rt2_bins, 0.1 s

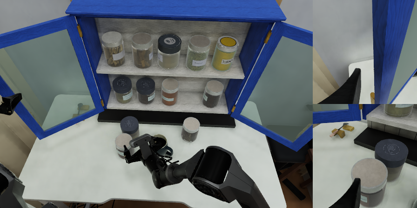R 321 93 184, 77 47 -42, 51 -86 -3, 99. L 328 498 461, 90 -14 -41, -19 -98 -7, 99. Camera -90 4 965, 62 2 -79, 4 -100 0

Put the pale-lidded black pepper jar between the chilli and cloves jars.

0 126 129 126 128 127 129 0 130 127 127 129 128 129 0
